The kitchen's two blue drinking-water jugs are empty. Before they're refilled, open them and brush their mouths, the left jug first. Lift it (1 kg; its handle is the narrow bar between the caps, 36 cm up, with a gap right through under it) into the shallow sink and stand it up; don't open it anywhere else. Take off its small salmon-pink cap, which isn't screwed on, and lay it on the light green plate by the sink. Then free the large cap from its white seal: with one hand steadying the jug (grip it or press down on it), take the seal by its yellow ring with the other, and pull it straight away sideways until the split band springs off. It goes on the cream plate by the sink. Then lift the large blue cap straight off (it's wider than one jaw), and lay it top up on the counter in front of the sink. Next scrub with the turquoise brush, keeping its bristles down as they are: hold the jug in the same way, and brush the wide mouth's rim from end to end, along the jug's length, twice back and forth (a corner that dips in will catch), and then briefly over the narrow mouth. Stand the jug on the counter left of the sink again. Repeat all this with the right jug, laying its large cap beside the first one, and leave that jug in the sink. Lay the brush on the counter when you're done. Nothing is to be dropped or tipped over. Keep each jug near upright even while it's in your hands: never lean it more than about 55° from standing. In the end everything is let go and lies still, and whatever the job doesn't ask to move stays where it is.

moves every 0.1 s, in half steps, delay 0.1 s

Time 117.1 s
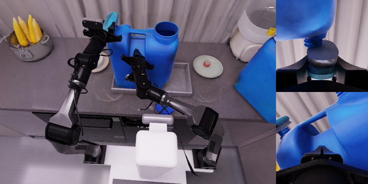C559 R496635389484509598584553509000 L467607402526500597403501526040

R498534504494504494500 L481484479498496500490
R498534504494504494500 L469476472500492500490
R498534504494504494500 L450480464502488498490
R498534504494504494500 L436492463502484498490
R498534504494504494500 L426522466498482498490
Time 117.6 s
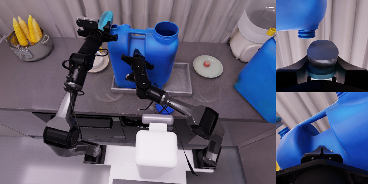C559 R496635389484509598584553509000 L462603397521499598402501521040

R498534504494504494500 L423554474494480498490
R498534504494504494500 L423588482492478500490
R498534504494504494500 L427610486492478500490
R498528504494504496500 L439632489490482502490
R498522504494504496500 L450646493486486503490
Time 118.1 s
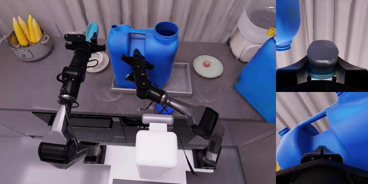C559 R496635389484509598584553509000 L445616391506503600400502506040

R498508504494504496500 L466656496484492503490
R498496504494504496500 L476664497482496501490
R500484504496504496500 L488670497482498503490
R500472504 L496672496482500503490
R500464502 L502670494484504505490
